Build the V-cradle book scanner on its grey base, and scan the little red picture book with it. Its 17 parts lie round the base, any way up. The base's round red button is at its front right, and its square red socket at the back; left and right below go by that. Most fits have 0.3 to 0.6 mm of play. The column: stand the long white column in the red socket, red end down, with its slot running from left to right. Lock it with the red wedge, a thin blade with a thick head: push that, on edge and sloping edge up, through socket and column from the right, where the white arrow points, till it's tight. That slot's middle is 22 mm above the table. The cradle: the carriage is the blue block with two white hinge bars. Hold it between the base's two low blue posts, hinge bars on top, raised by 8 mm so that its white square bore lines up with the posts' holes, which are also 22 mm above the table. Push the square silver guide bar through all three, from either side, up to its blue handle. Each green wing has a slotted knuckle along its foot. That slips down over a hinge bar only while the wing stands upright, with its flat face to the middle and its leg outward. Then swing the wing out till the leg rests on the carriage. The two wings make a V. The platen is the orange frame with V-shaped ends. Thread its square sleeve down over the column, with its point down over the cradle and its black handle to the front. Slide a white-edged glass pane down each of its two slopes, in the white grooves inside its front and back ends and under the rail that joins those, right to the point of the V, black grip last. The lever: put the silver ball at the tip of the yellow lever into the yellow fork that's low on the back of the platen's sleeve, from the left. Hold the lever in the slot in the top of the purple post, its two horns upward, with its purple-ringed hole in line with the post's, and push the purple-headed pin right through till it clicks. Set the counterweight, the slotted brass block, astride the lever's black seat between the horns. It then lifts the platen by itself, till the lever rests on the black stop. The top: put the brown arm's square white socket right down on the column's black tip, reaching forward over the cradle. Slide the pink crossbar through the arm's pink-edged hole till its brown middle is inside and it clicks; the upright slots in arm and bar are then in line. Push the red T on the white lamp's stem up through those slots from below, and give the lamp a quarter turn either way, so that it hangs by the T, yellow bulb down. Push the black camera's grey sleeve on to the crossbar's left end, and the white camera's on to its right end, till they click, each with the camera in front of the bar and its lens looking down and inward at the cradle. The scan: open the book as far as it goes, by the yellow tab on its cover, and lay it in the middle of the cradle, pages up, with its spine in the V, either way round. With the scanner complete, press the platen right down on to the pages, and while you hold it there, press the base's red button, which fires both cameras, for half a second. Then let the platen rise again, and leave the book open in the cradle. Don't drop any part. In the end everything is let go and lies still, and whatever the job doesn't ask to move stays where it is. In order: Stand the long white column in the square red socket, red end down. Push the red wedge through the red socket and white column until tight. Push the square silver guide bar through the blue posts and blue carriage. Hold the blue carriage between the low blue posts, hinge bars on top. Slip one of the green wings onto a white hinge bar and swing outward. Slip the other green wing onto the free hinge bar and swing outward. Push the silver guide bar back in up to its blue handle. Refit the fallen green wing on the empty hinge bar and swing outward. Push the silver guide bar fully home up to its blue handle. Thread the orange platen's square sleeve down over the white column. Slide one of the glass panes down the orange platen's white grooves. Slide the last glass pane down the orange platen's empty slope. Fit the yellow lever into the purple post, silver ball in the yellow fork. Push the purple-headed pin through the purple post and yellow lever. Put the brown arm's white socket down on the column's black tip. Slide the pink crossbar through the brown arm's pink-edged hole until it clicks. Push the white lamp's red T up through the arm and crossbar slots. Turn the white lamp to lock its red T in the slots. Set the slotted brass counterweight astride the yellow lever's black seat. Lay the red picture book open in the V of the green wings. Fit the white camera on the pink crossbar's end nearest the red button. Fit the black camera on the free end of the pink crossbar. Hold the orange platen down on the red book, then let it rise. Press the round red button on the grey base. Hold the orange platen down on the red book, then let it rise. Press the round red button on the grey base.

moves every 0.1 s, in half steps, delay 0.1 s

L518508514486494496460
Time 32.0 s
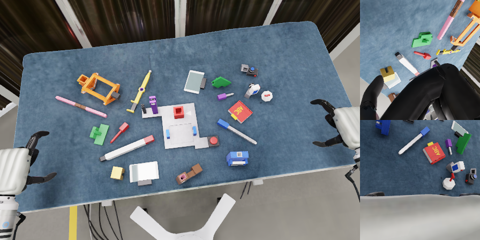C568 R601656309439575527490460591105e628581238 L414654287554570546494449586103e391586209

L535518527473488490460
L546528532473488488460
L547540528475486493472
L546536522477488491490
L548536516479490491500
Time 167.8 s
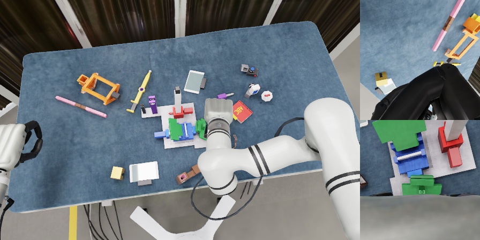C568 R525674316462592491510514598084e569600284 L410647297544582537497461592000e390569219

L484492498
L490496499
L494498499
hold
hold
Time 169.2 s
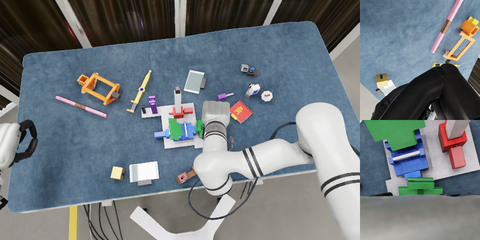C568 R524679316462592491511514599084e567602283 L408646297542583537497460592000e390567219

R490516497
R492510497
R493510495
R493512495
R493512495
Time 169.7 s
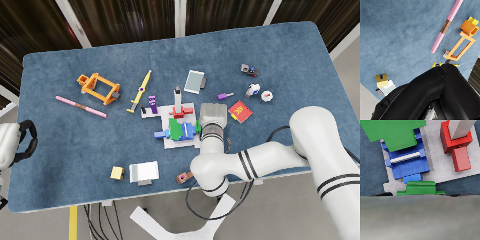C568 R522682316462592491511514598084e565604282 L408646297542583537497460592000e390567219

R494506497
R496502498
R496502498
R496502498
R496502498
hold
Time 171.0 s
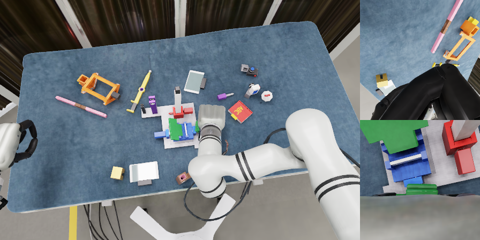C568 R521684315462592491511514598071e564605281 L408646297542583537497460592000e390567219

R502500500500500500460
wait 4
R500480500 L512492498492502487519
R500460500501498504490 L523484493481504475519
R496458499506492519490 L536482491477506475511
R498468498508486529490 L546484488477508475500
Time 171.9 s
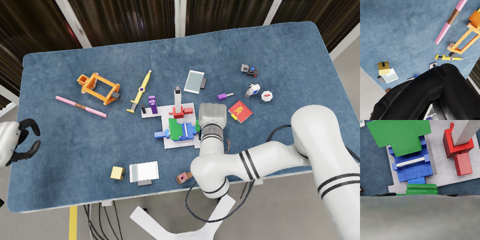C568 R521679315458591492508513599071e567603282 L412644296553580529494469595012e391560220

R502474488506484529490 L554488487477508473500
R500474486506484529490 L556488487477506473500
R494474483506482531490 L560490486477506473500
R495476479506482529490 L562490486479506473500
R493476477506484529490 L563492484479506473500
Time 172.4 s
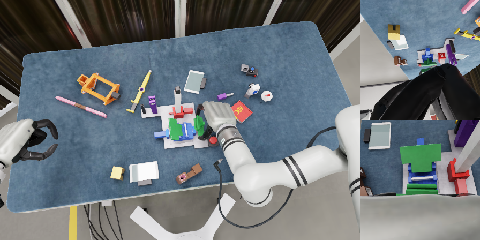C568 R518670313435575490491505599071e586600279 L427641292574566511493491599012e395548222

R491476477504484531490 L561492484477506473500
R489476476504484529490 L558492485480506471500
R489476474506484529490 L558494485480506471500
R486474472506484531490 L556496485479506473500
R487478472506486529490 L554496487481508473500
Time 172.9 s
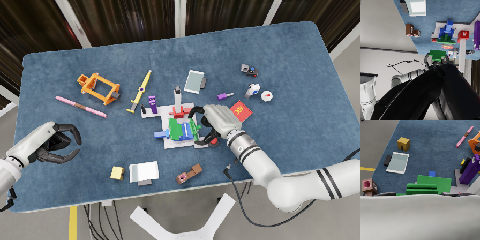C568 R513662307417553483476494597071e602600271 L443638288591542497497513599012e398544225

R484478472507486527490 L548496488482508471500
R480478471504484529490 L546500486482508471500
R476474469506484529490 L544504484482508471500
R476476469507486527490 L544502484482510471500
R470474466506486531490 L542502485484510472500
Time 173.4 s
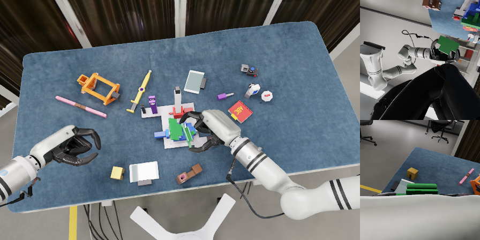C568 R507653299408528473467480592071e608604263 L455637285598514488507531595012e398548231

R468472466506486531490 L540502485484510472500
R468472466508486529490 L536504485482510469500
R466468465508486529490 L534504486482512469500
R464468463508486531490 L534506484482512471500
R462466463510484532490 L534506484482512471500
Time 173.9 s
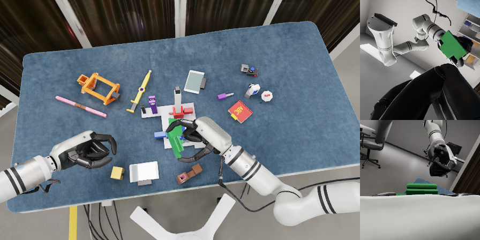C568 R499644290408502462463464586071e605612260 L464637281597483482524542587012e399557239

R462466463510484532490 L530504486482512469500
R464466465510484532490 L528504486482512469500
R477482479506492517490 L518504488490508483500
R478484481506492513490 L515504490492508485500
R477478477508488519490 L513502494488506480500
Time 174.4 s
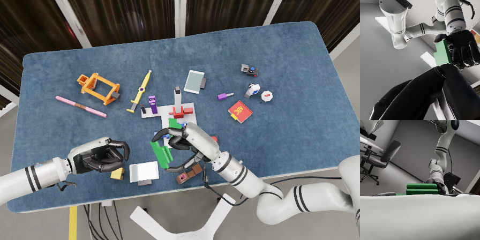C568 R492637283415484450464450579071e596619261 L470638279588458479541547578012e401570246

R475478475508490519490 L515504490488508482500
R485488488505496511490 L511502493493504489500
R487490488503494508490 L506502497495504491500
R485490488503494510490 L504500499493504491500
R484490486505494511490 L504502497495504491500
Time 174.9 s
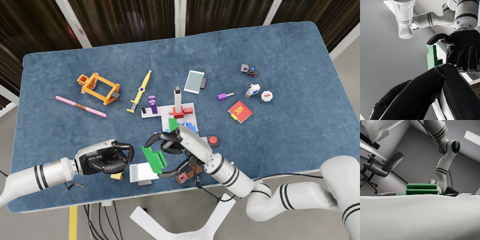C568 R488633279421476444465443574071e589623261 L472638278582446479550547573012e402578248

R487492488503496508490 L507500495495504491500
R487492490503496508490 L506502497495504493500
R487492490503496508490 L504502497495504493500
R487492490503496506490 L504500497495502493500
R491494491501496506490 L504500497497502496500
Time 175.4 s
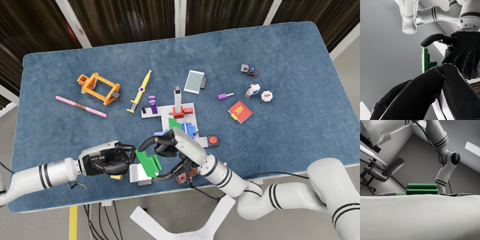C568 R485631276425472440467438571071e584626261 L473638277577440480555547569012e404582249

R495496495
R496498498e493496507
hold
R499500496
hold
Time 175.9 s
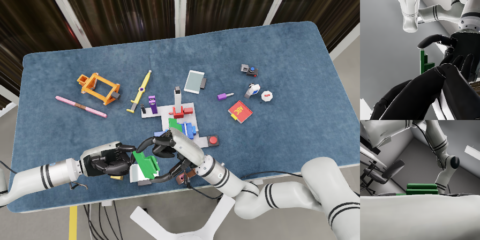C568 R484630276426471439467437570071e581626261 L473638277576439480556547569012e404583249

hold
hold
L516490502500500498500
L532478504501500496500
L534472502
L526474499
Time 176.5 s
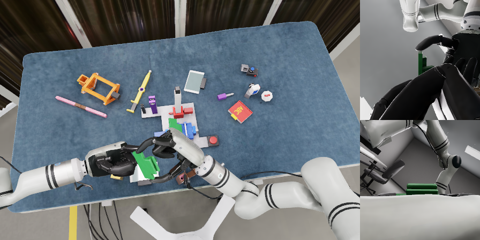C568 R484630275426471439467437570071e581626261 L476636277575437480557546568012e405582250

L517484496
L512490498
L508494499
L502496500
hold
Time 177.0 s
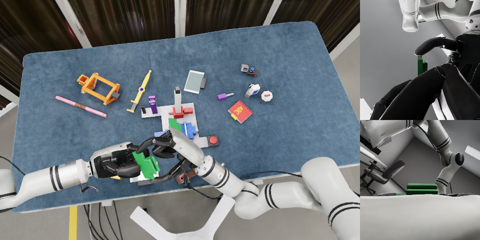C568 R484630275426471439467437570071e581626261 L481633275575437480557546568012e405578251

hold
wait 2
L500498502500500500484
L500498502500500500484
hold
hold
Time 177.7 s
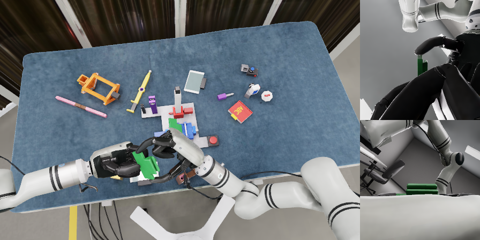C568 R484630275426471439467437570071e581626261 L481633275575437480557546568005e405578251

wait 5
R500500500500500498527
R500500500500500498527
R513508508500500498519
R522512515
R518510516
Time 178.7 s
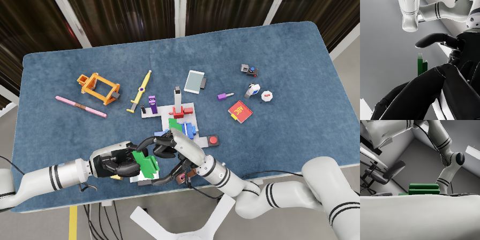C568 R485631276426471439466437570084e582626262 L481632276575437480557546568005e405578251

R514506514
R516504514
R516504514
R513504512
R511504511
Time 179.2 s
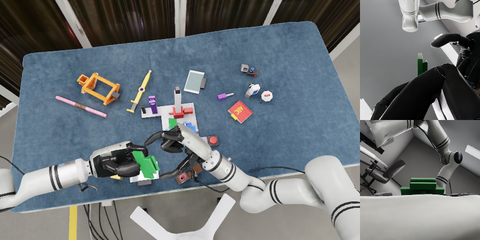C568 R489632279426471439467437570084e583625262 L481632276575437480557546568005e405578251

R513504512
R513504512
R509504509
R503502504
hold
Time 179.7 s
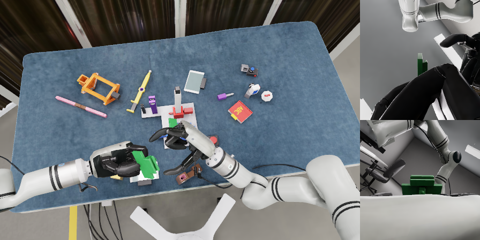C568 R491633281426471439466437570084e585624262 L481632276575437480557546568005e405578251

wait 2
R526504514501508490500 L502502502513506506500
R553508523503516480500 L504504502527512512500
R569506527501518478500 L505502507527512512500
R572504523501516478500 L505502507523512511500
R566504521501514480500 L503504506519510511500
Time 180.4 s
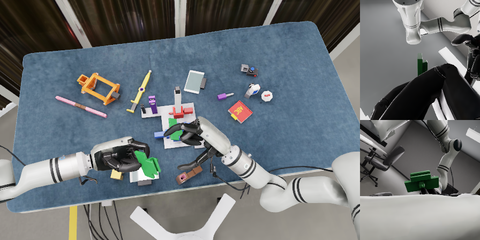C568 R501634285417483447466440572084e596618262 L482633276577447465559539571005e406576252

R566506521501514480500 L505504509519510509500
R570506519503514480500 L505506509521512509500
R568506519503514480500 L507504507521510509500
R566506521501516478500 L507504505521510509500
R568508521501516478500 L507506507523512511500
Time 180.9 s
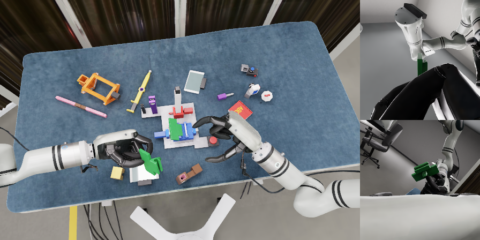C568 R518636290409500458465445575084e610606259 L483635278577462449563531572005e408574255

R562506518501514480500 L507506509521510509500
R562508520501516478500 L507504509521510509500
R566508523501516476500 L507508509523512511500
R556508519501514480500 L507504509519510509500
R556508519503514480500 L507506509519510509500
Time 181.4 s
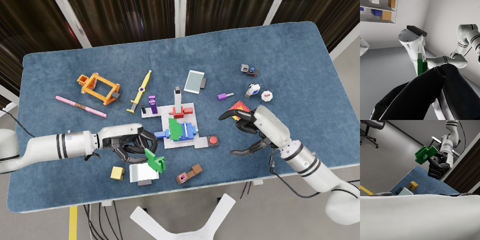C568 R534637296406518471465450580084e619593255 L485636280574480436568522570005e411571258

R562510520503516476500 L507508509525512511500
R554508519501514480500 L507506509521508509500
R552506519501514480500 L507504509519508509500
R561510524503516476500 L509508509523512509500
R550508521500512482500 L509504509519510507500
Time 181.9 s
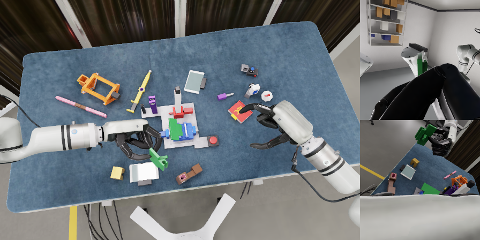C568 R549640301409537484467455583084e623583251 L487639282568500427572514568005e413569259

R550508521503514480500 L507506509519510509500
R557508526503516474500 L509510509525512511500
R548506520500514482500 L509504507519508507500
R548504522502512482500 L507506507517508506500
R557508528505516476500 L507510509525512511500
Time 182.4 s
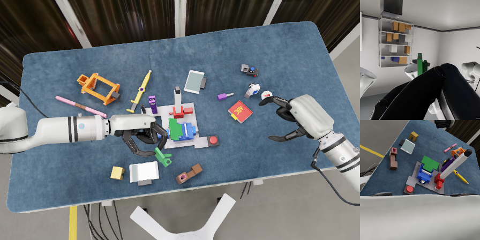C568 R561642306415552495469459586084e625576248 L489640284561517423577508563005e415566261

R547504524505514480500 L509504507519510509500
R544504522502512482500 L509504509519508507500
R555508529505516476500 L509510511525510509500
R543504524504512482500 L507506507517508508500
R541504524504514482500 L509506507519510509500
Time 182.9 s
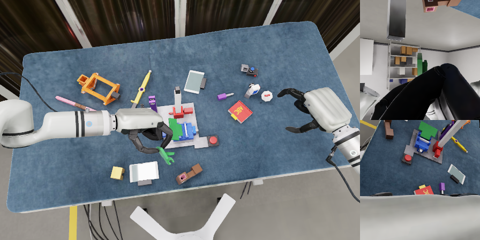C568 R575644314429569509473461588084e625571247 L491643287551540424583502556005e417563261

R554506533505518474500 L511512511529512512500
R534502521502512484500 L509506509519508507500
R522500515504512482500 L507506509517508506500
R526504519509518475500 L508512513527512512500
R512500514506512489500 L514512514531514512500
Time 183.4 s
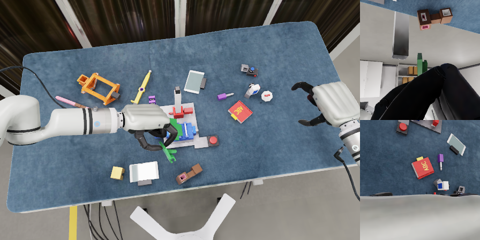C568 R586645320447582522477461589084e625570246 L493646290540559430588498548005e418560262

R494500501 L514514518533514510500
L514514518531512510500
L516514518529512512500
L518516520531512512500
L517518522533512510500e494514499
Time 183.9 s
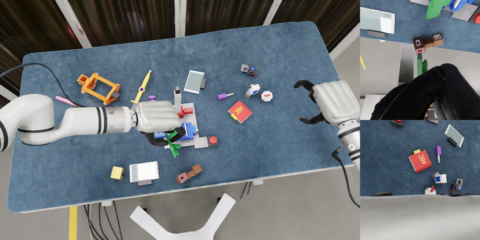C568 R587645321450583524479461590084e625571247 L496649295524582447594495535005e419560262

L519520523531512510500
L517524526531512512500
L520526531531512510500
L522528533529512510500
L521532539529510510500
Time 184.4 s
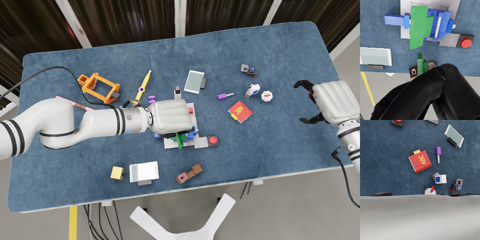C568 R587645321450583525479461590084e625571247 L501655302510596473598496522005e420565263

L521530541527510508500
L515522526518506504500
L511520522516506504500
L509520521516506504500
L508520517514504504500
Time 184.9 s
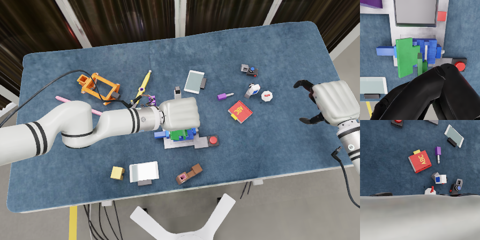C568 R587645321450583525479461590084e625571247 L505661310503600492599498514005e422573265

L506516513512502504500
L505514511510502503500
L503508508
L501508504
L500512500
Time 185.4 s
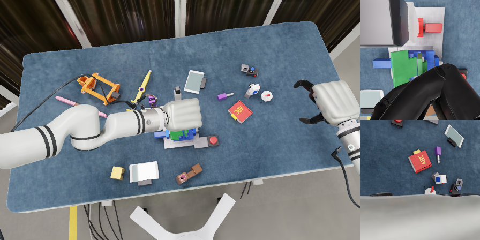C568 R587645321450583525479461590084e625571247 L506665314500600502599500511005e423579265

L502516498
L500516500
L498510498
L498504498
hold
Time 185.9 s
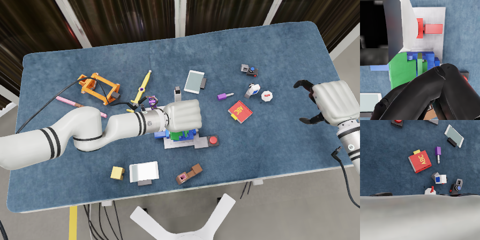C568 R587645321450583525479461590084e625571247 L506667314500600502599500511005e423581265

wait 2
L500506498
L500510498
L500512498
L500514498
L500512498
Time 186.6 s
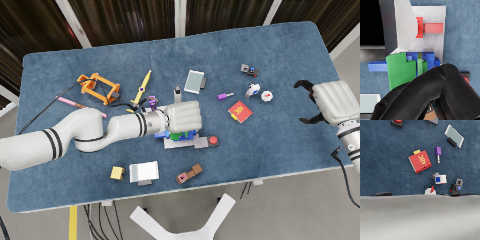C568 R587645321450583525479461590084e625571247 L506669314500600502599500511005e424583265

L498512498
L498512500
L498512500
L500510500
L500506500
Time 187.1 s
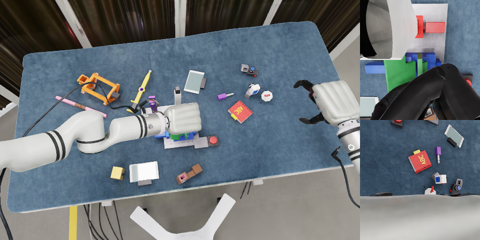C568 R587645321450583525479461590084e625571247 L506672314500600502599500511005e424584265

L498504500
L500500500
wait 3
L502500500499500510500
L502500502498500518500
L504500502497500522500
L504500502499500522500
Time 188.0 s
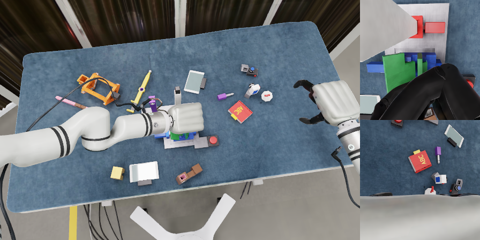C568 R587645321450583524479461590084e625571247 L507672314492600500599508511005e428580268

L504500502499500522500
L504500502497500522500
L506500503499500522500
L505500505499500522500
L506502501499502522500
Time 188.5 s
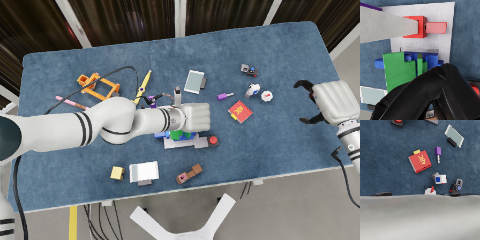C568 R587645321450583524479461590084e625571247 L509672314475597498596525511005e440570272

L508502497499504522500
L508502499497502522500
L508502499497502522500
L506504499499504522500
L506504499499504522500
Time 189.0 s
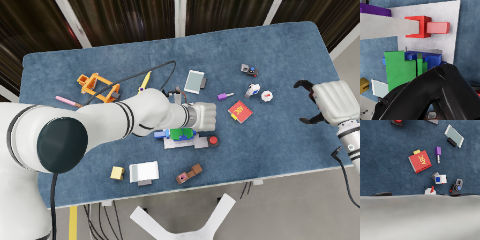C568 R587645321450583524479461590085e625571247 L510672314455589495589545510005e466560271

L506504501499502522500
L506504501499504522500
L502502498498504514500
L500502498499504506500
hold
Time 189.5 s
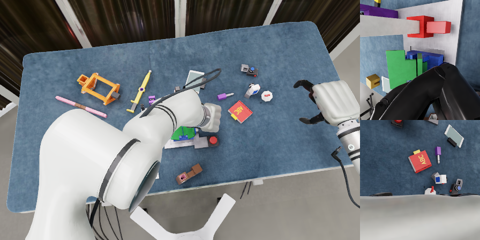C568 R587645321450583525479461590085e625571247 L511672314442581494581558509005e485559264

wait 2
L498502500
L494500499
L492500499
L492502497
L492502497
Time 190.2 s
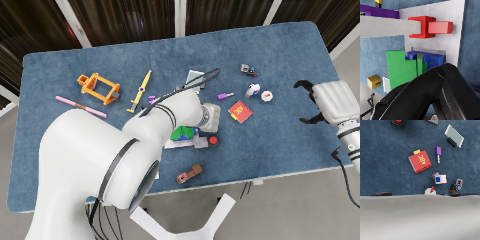C568 R587645321450583525479461590085e625571247 L511672314442581495581559508005e485559264

L492500499
L494500499
hold
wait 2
L500502498500500500519
L500502498500500500519
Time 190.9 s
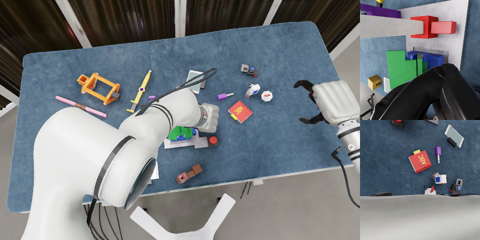C568 R587645321450583525479461590085e625571247 L509672314442581495581559509005e484559264

L500500500500500500508
hold
hold
hold
L504498486
L508498473
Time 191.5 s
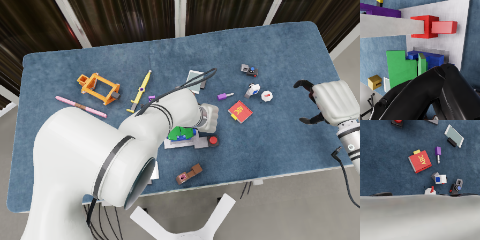C568 R587645321450583524479461590085e625571247 L509673314441581495580559509012e484559264

L509498479
L506496487
L502498484
L503500480
L502498484
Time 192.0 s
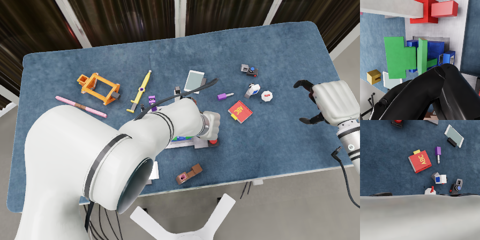C568 R587645321450583524479461590085e625571247 L510673308441581495580559508012e483556264

L502498488
L502500486
L502500486
L501498490
L501498496
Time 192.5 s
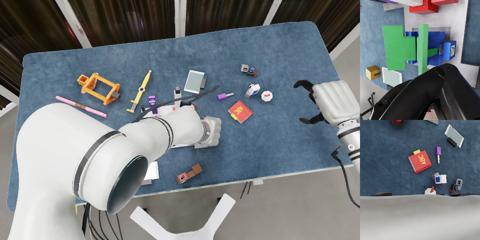C568 R587645321450583524479461590085e625571247 L511673304441581495580559508012e482554264

hold
hold
hold
R472504500493500505500 L503500478500500500484
R443508501489498511500 L506500456500500500484
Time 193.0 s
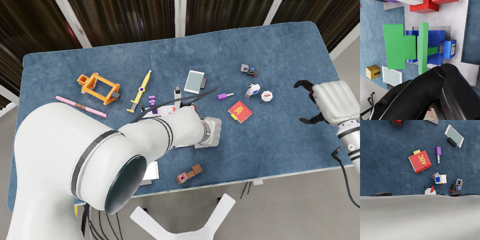C568 R587645321450583524479461590085e625571247 L511673304441581495580559508012e482554264

R424512498488496513500 L505498458492496497500
R426518496489500509500 L503492474489490494500
R424520494491500511500 L501490480489490494500
R450510496495498509500 L500496484492496497500
R454512494493500509500 L493494493490492497500
